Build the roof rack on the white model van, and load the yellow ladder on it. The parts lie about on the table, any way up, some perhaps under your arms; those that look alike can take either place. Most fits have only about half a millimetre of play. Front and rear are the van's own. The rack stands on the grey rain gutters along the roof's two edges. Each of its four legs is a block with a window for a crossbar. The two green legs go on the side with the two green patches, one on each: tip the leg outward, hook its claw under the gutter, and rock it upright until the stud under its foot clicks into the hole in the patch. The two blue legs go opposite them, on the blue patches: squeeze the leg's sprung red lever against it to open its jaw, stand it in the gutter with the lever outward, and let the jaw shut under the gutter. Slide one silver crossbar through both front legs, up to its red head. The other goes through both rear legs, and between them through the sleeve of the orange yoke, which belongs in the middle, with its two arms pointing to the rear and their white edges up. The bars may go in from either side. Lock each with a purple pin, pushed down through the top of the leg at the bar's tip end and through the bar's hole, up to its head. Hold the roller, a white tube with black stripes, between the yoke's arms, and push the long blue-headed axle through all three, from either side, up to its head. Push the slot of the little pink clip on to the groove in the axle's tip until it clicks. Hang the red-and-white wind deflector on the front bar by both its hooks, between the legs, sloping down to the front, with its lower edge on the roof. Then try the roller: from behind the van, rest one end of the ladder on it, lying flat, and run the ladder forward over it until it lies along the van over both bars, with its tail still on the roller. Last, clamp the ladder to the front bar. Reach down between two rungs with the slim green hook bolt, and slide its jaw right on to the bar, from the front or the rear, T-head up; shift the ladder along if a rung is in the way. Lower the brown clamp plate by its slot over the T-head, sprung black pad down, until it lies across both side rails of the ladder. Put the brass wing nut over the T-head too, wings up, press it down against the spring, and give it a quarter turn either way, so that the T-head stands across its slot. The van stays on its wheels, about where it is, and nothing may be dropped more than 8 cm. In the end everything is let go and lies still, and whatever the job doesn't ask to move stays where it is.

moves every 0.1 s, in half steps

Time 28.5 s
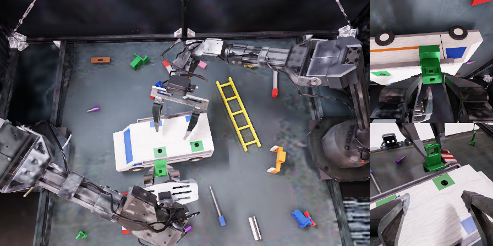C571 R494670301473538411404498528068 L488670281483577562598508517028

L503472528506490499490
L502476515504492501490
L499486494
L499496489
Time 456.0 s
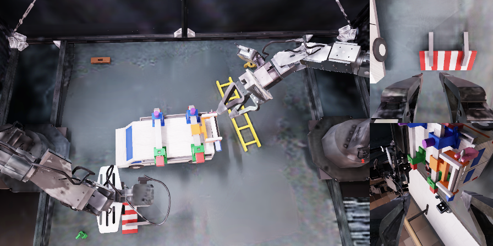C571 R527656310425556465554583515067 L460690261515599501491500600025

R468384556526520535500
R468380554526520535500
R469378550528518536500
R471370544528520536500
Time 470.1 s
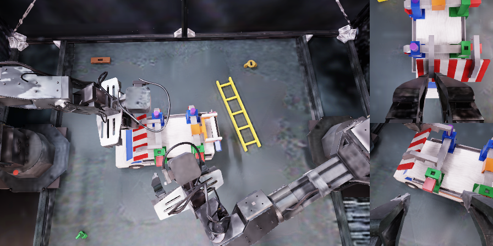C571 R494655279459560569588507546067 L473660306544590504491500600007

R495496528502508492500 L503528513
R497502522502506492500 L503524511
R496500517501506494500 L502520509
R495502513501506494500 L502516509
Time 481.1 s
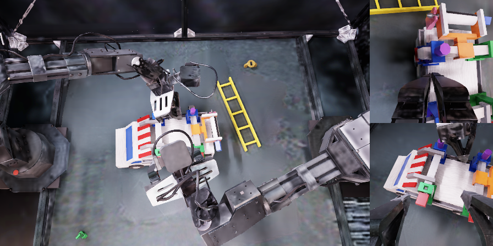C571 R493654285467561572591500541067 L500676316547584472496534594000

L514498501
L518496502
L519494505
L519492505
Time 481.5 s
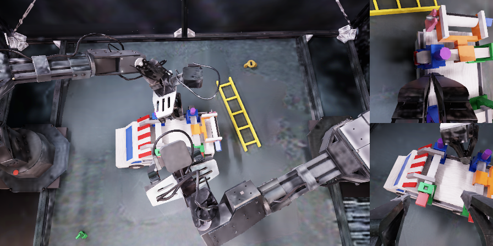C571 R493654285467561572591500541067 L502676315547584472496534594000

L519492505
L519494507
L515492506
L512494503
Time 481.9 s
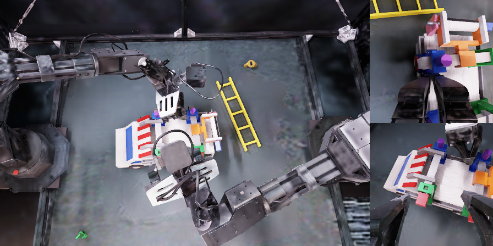C571 R493654285467561572591500541067 L504676316547584472496533594000

L510492502
L507492504
L507492504
L507492504
L507494504
L508494502
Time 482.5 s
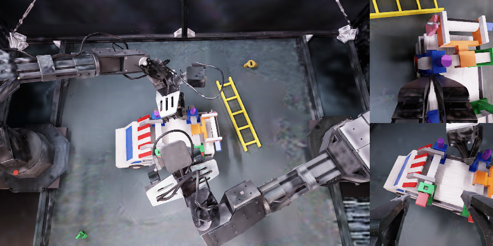C571 R493654285467561572591500541067 L504676316546584472496534594000

L500500500500500500500
L500500500
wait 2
L504500501
L508498500
L510498500
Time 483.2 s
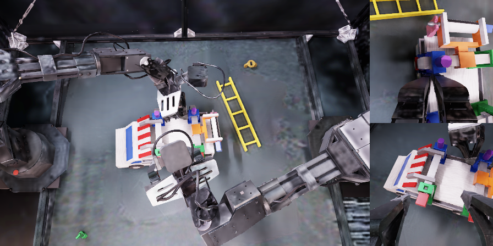C571 R493654285467561572591500541067 L505676316546584472496533594000

L508498500
L504502499
hold
hold
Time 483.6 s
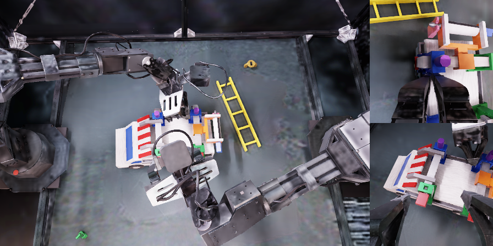C571 R493654285467561572591500541067 L506676316547584472496533594000

L498504500
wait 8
L481480503
L465460510
L438430507508502494500
L420414505515502489500
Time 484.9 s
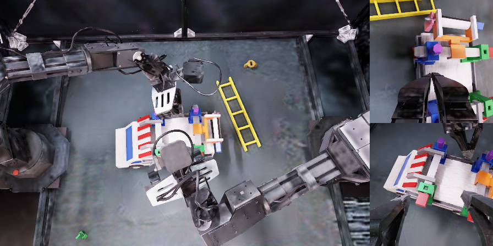C571 R493654285467561572591500541067 L500669316547584473498532595000

L412408497522502487500
L410408488524504485500
L407412483526506486500
L408416481526506486500
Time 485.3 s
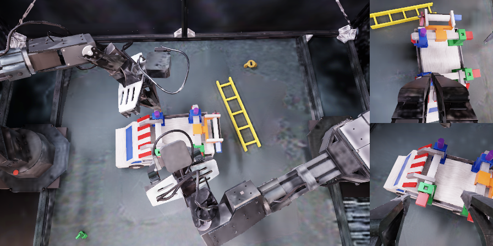C571 R493654285467561572591500541067 L485652315554582484504517599000

L410420480526506486500
L410422480524506487500
L411424478524506487500
L413424478523506489500
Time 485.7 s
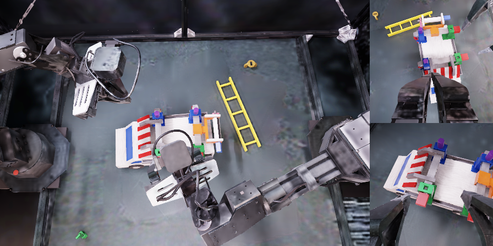C571 R493654285467561572591500541067 L470635311562578494509500600000

L414426481525504490500
L416428481525504490500
L418426482524506487500
L417420484524506487500
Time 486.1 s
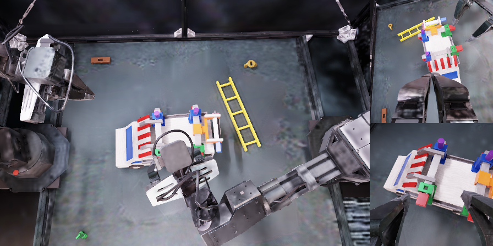C571 R493654285467561572591500541067 L457623308568573502511486598000

L450448492516504492500
L482480500509500498500
hold
L505504503
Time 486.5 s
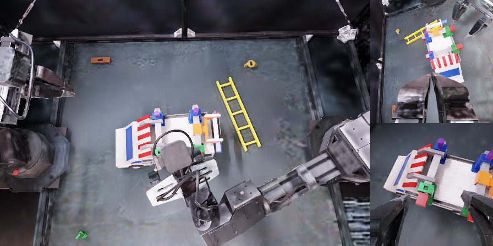C571 R493654285467561572591500541067 L450616306571570507512478597000

L507504504
L507504504
L505504503
L505502503
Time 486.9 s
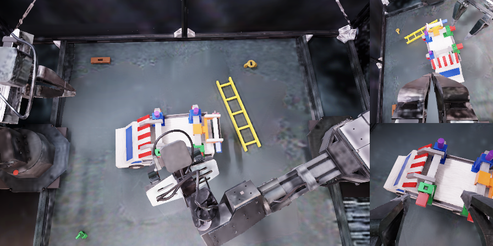C571 R493654285467561572591500541067 L450616307571570507512478597000

L504502501
hold
hold
R496474509500502502460
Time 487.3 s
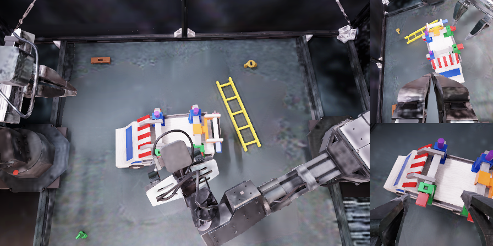C571 R493653285467561572591500541060 L450616307571570507512478597000

R493448519501504506460
R483430551499512520470
R475422578498516534489
R471418594498518543500
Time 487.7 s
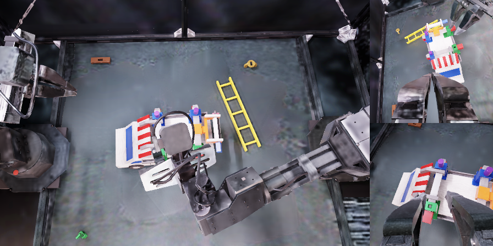C571 R490644293465557574593511535024 L451616307571570507512478597000

R470420596499518545500
R474428588501516546500
R475434584502514544500
R477434585502512544500
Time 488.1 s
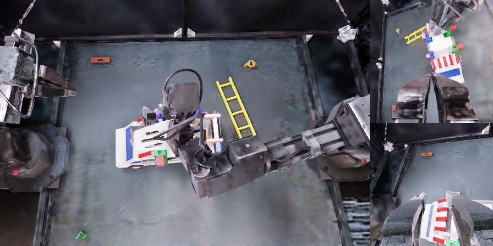C571 R484632308458546578589538526024 L451616307571570507512478597000

R477432585502510544500
R479430584502510544500
R481430584502510544500
R482428582504508544500
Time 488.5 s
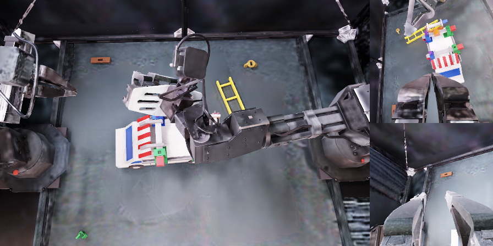C571 R480621323452534581577561520024 L451616307571570507512478597000

R484426581504506544500
R485424579504504544500
R487422577504502544500
R488420573505500545500
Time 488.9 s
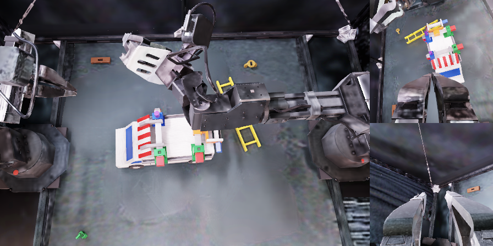C571 R476609336447519583558579518024 L451616307571570507512478597000

R492414574505500545500
R493412570505498545500
R493410570505496547500
R496406567505492547500
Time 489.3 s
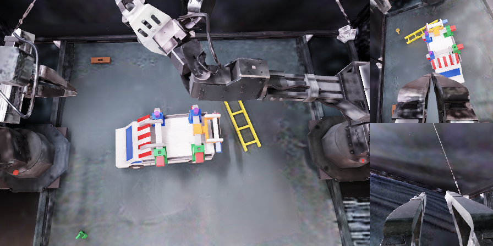C571 R474597349443503582534592520024 L451616307571570507512478597000

R497406563507490545500
R500408560506486543500
R499408555506484543500
R498414551505478540500
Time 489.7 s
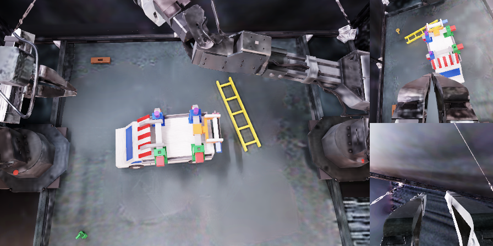C571 R472585358438488578510597523024 L451616307571570507512478597000

R497422547505476538500
R495438538503470532500
R492450533500466527500
R490470522493464519500
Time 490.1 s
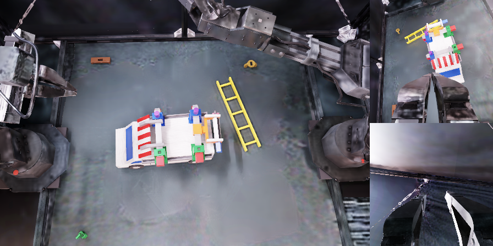C571 R470575366428474564482597519024 L451616307571570507512478597000

R489488518491462512500
R489514510485462502500
R491536504481464493500
R498556500477468486500
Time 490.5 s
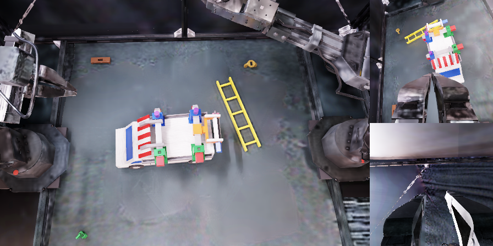C571 R467579368415479549477597502024 L451616307571570507512478597000

R501564494473472483500
R508572492470476480500
R513578489468480478500
R512552493479488485500
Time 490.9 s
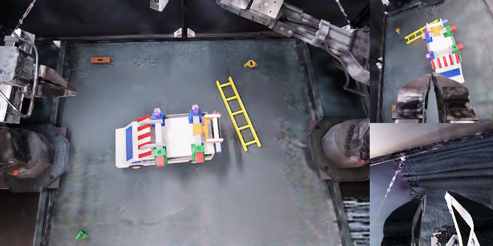C571 R467592366407497538489598481024 L451616307571570507512478597000

R516552494482492481500
R519560488479492478500
R519552490484494482500
R525552492484494482500
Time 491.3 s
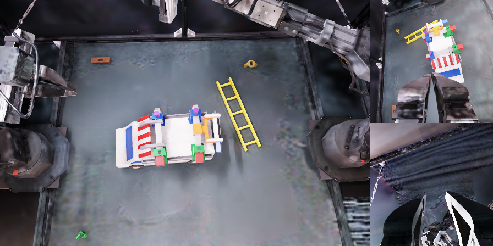C571 R469602364406511533500595470024 L451616307571570507512478597000

R528560488478496480500
R525554490480496483500
R529558491480498483500
R534564488476500480500
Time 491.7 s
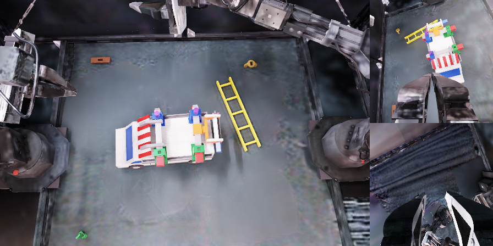C571 R473613362407525528512590458024 L451616307571570507512478597000

R531556489478500482500
R532556485480500481500
R540564487479502478500
R538558487480502481500
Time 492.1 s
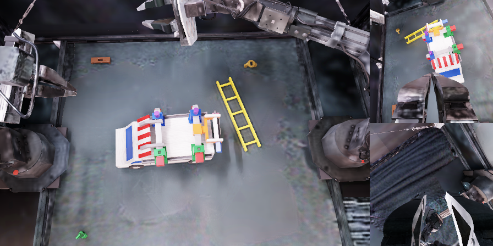C571 R479625359412543523524580445024 L451616307571570507512478597000

R541560485481504479500
R544564482479504478500
R541558483481504479500
R546560482481504479500
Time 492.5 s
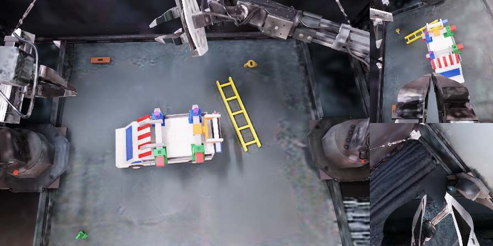C571 R485636356420557519533568435024 L451616307571570507512478597000

R550562481481506477500
R548558481481508479500
R550560479481508477500
R555560477481508477500
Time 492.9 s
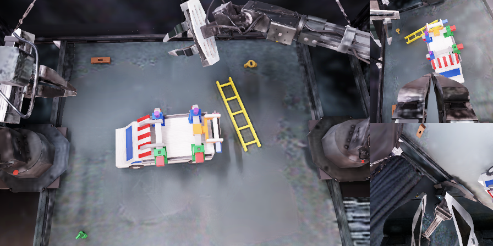C571 R493646353429569515538555426024 L451616307571570507512478597000

R553558476483508477500
R555558477483508477500
R558560473483508475500
R556558473483510475500
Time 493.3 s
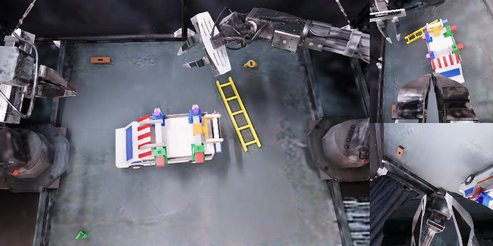C571 R503656349441580511541542419024 L451616307571570507512478597000

R559558471483510475500
R561558468484510473500
R561556468486510474500
R564554464486510474500
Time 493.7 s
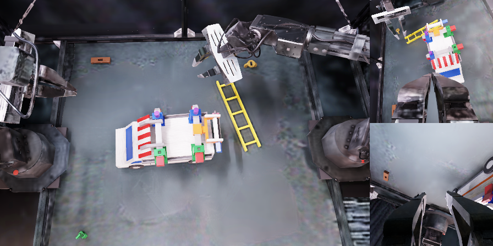C571 R513665346454589508540529413024 L451616307571570507512478597000

R567556463486510474500
R567554463488508472500
R569554461488508472500
R570550459488510472500
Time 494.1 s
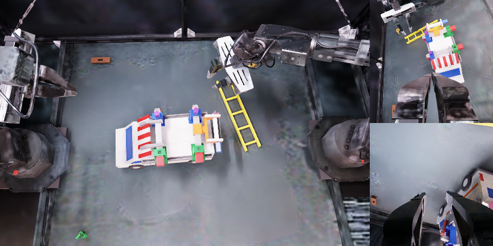C571 R523671342467594506538519410024 L451616307571570507512478597000

R571550462489510470500
R574552459491510471500
R575550457493508469500
R573548456493506471500
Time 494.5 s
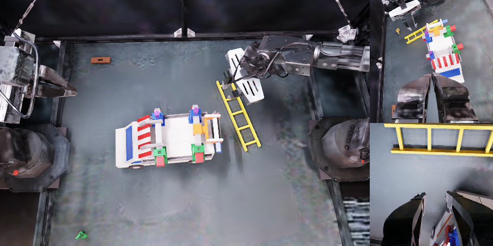C571 R536679336485599503534508406024 L451616307571570507512478597000

R554538466493504478500
R542540473494504484500
R532542477495504486500
R530542480497502489500
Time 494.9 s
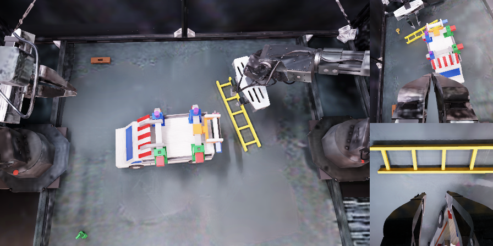C571 R543684333493600502532504405024 L451616307571570507512478597000

R525542481497502489500
R523540481497500489500
R521536482496500491500
R519534482496500491500
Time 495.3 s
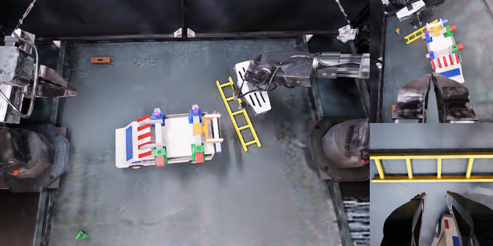C571 R545687332496600502532503405024 L451616307571570507512478597000

R518532484496502491500
R518532484494502490500
R518532484494502490500
R516528485496502493500
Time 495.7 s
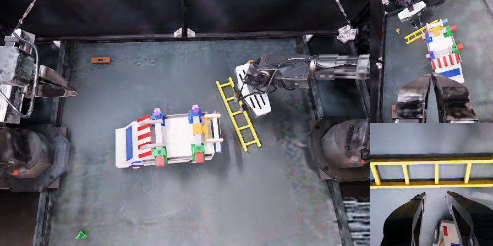C571 R546690331498600502531502405024 L451616307571570507512478597000

R514522487496502493500
R512518486495500495500
R512518486495500495500
R512518486497500495500
R511516488497500495500
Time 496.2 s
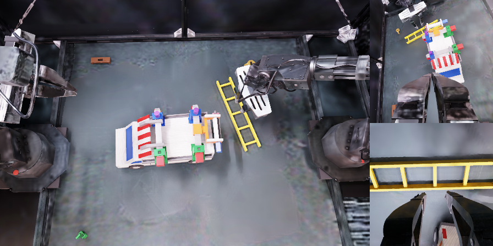C571 R547691330499600501531501405024 L451616307571570507512478597000

R509514490
R503508495
R503504497
hold
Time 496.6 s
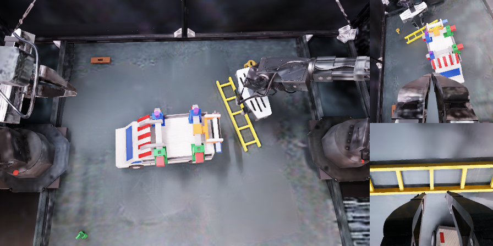C571 R548692329500600500531500405024 L451616307571570507512478597000

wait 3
R500518502
R498532501
R500538502
R500532502
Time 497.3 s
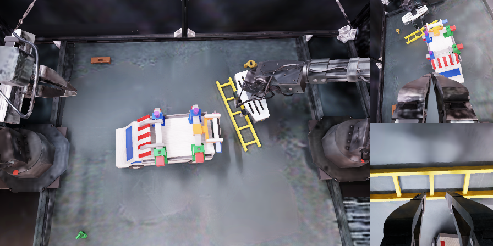C571 R548697329500600500531500405024 L451616307571570507512478597000

R500526502
R500522502
R500518502
R502518500
